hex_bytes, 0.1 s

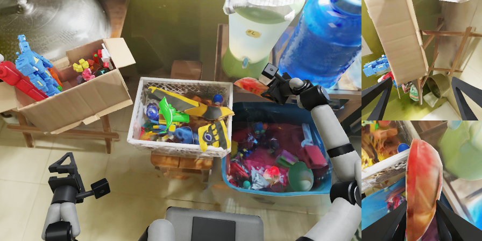R 273 861 502, -47 80 36, 57 -3 82, 38. L -357 703 179, -18 47 87, -6 87 -48, 89. Camera 1388, -6 91 41, 100 6 0

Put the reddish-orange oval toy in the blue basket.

77580A82E7E17E37D4A4A80080080080080080002C
